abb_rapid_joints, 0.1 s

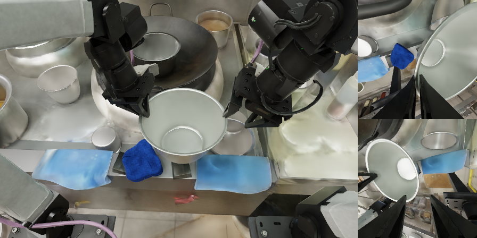R joints 29 68 64 -71 -15 46, 181 -112 326, 9 34 -94, -25 -90 -35, 45. L joints -25 91 72 -68 18 -11, 236 91 274, -9 -30 -95, -24 -92 31, 6. Camera -92 4 667, 62 1 -79, 1 -100 0
T_ROB_R: MoveAbsJ [28.9,68.3,64.2,-71.5,-15.0,46.1], vmax, fine, tool0;
T_ROB_R: g_MoveTo 45.3;
T_ROB_L: MoveAbsJ [-25.3,90.8,71.6,-68.0,17.9,-11.0], vmax, fine, tool0;
T_ROB_L: g_MoveTo 6.0;

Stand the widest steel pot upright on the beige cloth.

T_ROB_R: g_MoveTo 44.1;
T_ROB_L: MoveAbsJ [-25.2,90.0,71.5,-68.1,18.8,-11.0], vmax, fine, tool0;
T_ROB_L: g_MoveTo 0.0;
